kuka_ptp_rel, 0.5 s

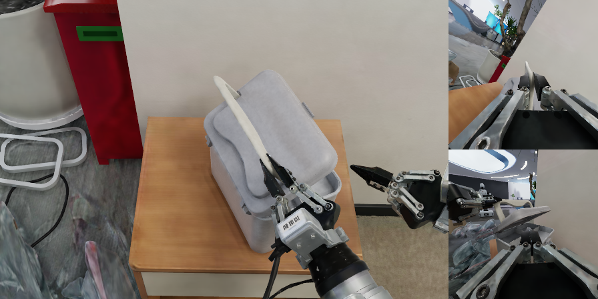R joints -12 71 11 64 28 -14 -52, 734 -22 638, 50 86 4, 86 -50 7, 0. L joints 15 -86 14 -89 -39 -7 -76, 710 116 690, 89 45 11, 31 -76 57, 10. Camera 301 195 1263, 60 -3 -80, -2 -100 2

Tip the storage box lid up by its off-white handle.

R: PTP_REL {A1 0.41, A2 0.34, A3 -0.13, A4 -0.26, A5 -0.14, A6 -0.16, A7 0.17}
L: PTP_REL {A1 -0.19, A2 0.95, A3 0.25, A4 -0.82, A5 -1.58, A6 -2.81, A7 -0.62}
L: GRIP(0.0)
